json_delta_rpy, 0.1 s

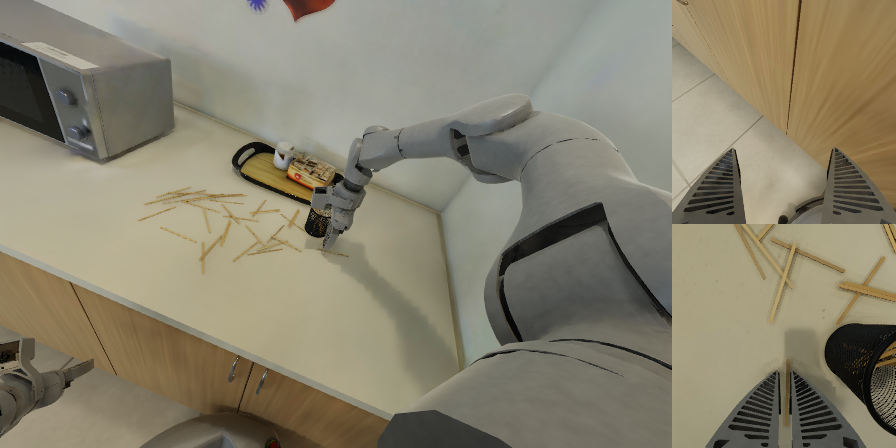R 529 -453 33, 0 0 -100, 89 -46 0, 13. L 455 224 -177, 53 -2 -85, -2 -100 1, 119. Base. Head -33 45. Camera 60 -10 640, 57 -54 -62, -45 -84 32

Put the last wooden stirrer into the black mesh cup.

{"right": {"position": {"x": 0.9, "y": 1.0, "z": 0.1}, "rotation": {"roll": 0.1, "pitch": -0.2, "yaw": 0.0}, "grip": 0.12}}
